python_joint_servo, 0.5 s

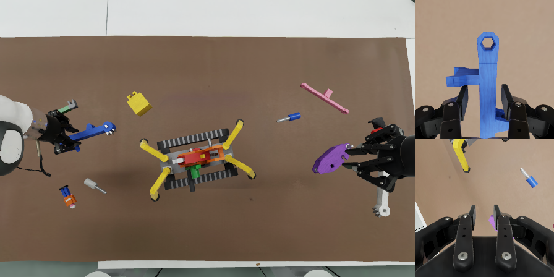R joints -1 -16 0 -124 20 107 -70, 470 -329 262, -2 33 -95, 90 -40 -16, 31. L joints 20 13 -21 -121 2 131 -104, 552 446 31, -8 -6 -100, 95 29 -9, 44. Camera 462 0 748, 11 0 -99, 0 -100 0
right.servo_j([-0.025, -0.273, 0.008, -2.159, 0.342, 1.869, -1.223])
right.gripper.move(0.031)
left.servo_j([0.353, 0.234, -0.359, -2.119, 0.040, 2.295, -1.822])
left.gripper.move(0.044)

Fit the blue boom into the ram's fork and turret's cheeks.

left.servo_j([0.351, 0.250, -0.360, -2.125, 0.044, 2.323, -1.826])
